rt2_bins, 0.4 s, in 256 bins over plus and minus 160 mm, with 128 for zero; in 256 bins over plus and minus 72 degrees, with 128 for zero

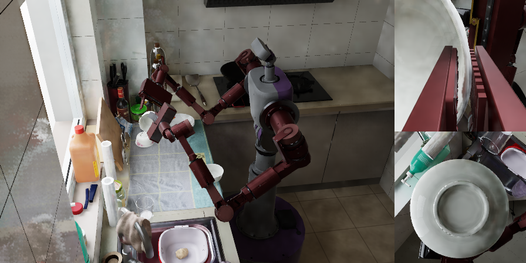R 565 -58 295, 27 90 -33, -76 -1 -65, 92. L 533 34 335, 17 -95 -25, -55 -30 78, 5. Camera 511 1558 1278, -9 -82 -56, -99 11 0

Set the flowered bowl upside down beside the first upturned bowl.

0 128 154 130 128 128 128 0 128 128 128 128 128 128 255
